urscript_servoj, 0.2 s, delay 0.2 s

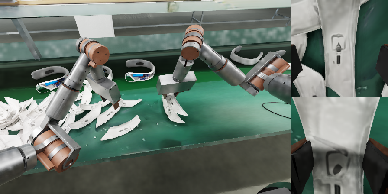R joints -21 65 44 -101 51 117 62, 614 -217 85, 36 -1 -93, 2 -100 2, 44. L joints -143 -114 116 -76 -11 123 -5, 628 67 68, 9 -10 -99, -75 -66 0, 72. Torso joints 333. Base. Head -10 43. Camera 149 -15 532, 72 -13 -68, -18 -98 0
servoj([-0.3742, 1.1352, 0.7674, -1.7616, 0.8908, 2.0432, 1.0812]) # right
rq_move(98) # right
servoj([-2.5022, -1.9972, 2.0227, -1.3241, -0.1856, 2.1499, -0.0858]) # left
rq_move(0) # left
set_torso([0.333])
set_base([0.000, 0.000, 0.0000])
set_head([-0.1784, 0.7495])

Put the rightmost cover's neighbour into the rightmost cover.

servoj([-0.3883, 1.1343, 0.7589, -1.7635, 0.8808, 2.0295, 1.0812]) # right
rq_move(107) # right
servoj([-2.4945, -1.9741, 2.0701, -1.3232, -0.2369, 2.1172, -0.1221]) # left
set_base([0.000, 0.000, 0.0002])
